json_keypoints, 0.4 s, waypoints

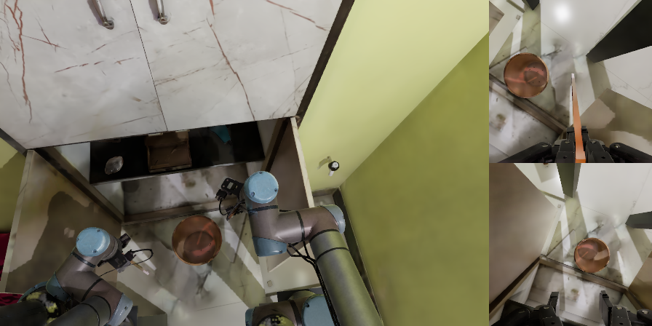R 338 -131 1125, 13 6 -99, -43 90 0, 48. L 261 305 936, 6 5 -100, -64 77 0, 9. Camera 52 -32 2183, 38 -10 -92, -9 -99 7
{"right": {"points": [322.7, -137.9, 1243.8, 352.7, -161.4, 1125.0, 323.8, -100.0, 1125.0]}, "left": {"points": [253.0, 298.5, 1055.9, 251.5, 315.9, 936.3, 270.1, 293.7, 936.3]}}

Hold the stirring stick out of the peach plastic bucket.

{"right": {"points": [329.0, -134.2, 1236.4, 357.9, -158.4, 1117.5, 327.8, -97.7, 1117.2]}, "left": {"points": [252.3, 299.4, 1055.1, 253.4, 313.5, 935.5, 266.3, 298.1, 935.5]}}
